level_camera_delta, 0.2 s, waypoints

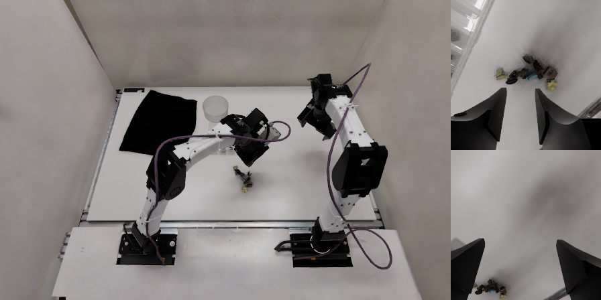R 339 788 571, 29 91 29, 71 -1 -70, 86. L 79 846 478, 33 92 19, 52 -2 -85, 36. Camera 954, -1 85 52, 100 1 0

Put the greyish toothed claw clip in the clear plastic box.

R500500500500500500499 L517525491501466502501
